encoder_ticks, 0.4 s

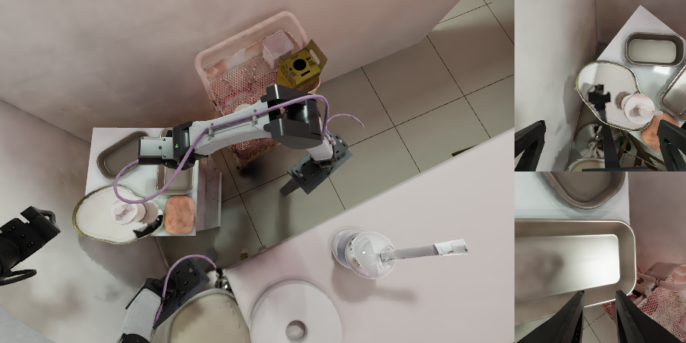R joints 55 115 84 -40 22 1, 308 22 209, 49 4 -87, 68 -65 35, 25. L joints 12 74 90 -80 7 12, 272 349 422, 45 -3 -89, -3 -100 1, 90. Camera 2 -3 969, 12 -14 -98, -65 -76 3
2674,3357,3007,1594,2300,2059,25,2186,2892,3074,1140,2126,2187,90

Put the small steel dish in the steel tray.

2700,3493,3190,1582,2308,1897,24,2186,2892,3074,1140,2126,2187,90
